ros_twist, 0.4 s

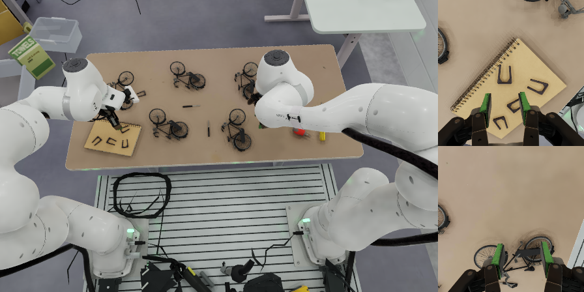R 373 -177 105, -1 1 -100, -99 -17 1, 48. L 408 387 76, -1 0 -100, -88 -48 1, 36. Camera -143 4 1028, 41 -2 -91, -5 -100 0

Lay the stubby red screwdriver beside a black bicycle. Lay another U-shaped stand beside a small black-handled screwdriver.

right_twist: {linear: {x: -0.016, y: -0.267, z: -0.008}, angular: {x: 0.01, y: -0.01, z: -1.43}}
right_gripper: {position: 0.047}
left_twist: {linear: {x: -0.001, y: -0.001, z: -0.004}, angular: {x: 0.00, y: 0.00, z: 0.00}}
left_gripper: {position: 0.036}
